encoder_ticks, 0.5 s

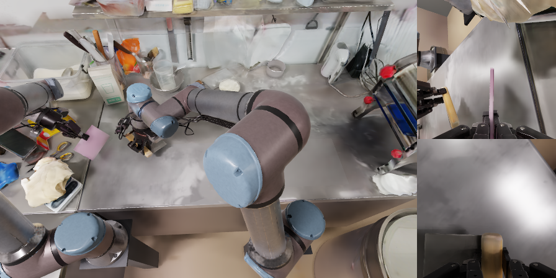R joints 131 -66 100 -124 -79 -4, 340 202 84, -10 16 -98, -70 69 18, 28. L joints 111 -64 101 -84 -127 54, 407 458 95, -28 -76 -58, 14 57 -81, 6. Camera -143 -31 923, 53 -3 -85, -6 -100 0
3536,1297,3182,632,1149,2003,28,3316,1315,3203,1090,602,2659,6

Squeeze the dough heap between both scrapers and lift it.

3560,1313,3205,578,1076,2031,0,3292,1361,3193,1100,584,2711,0
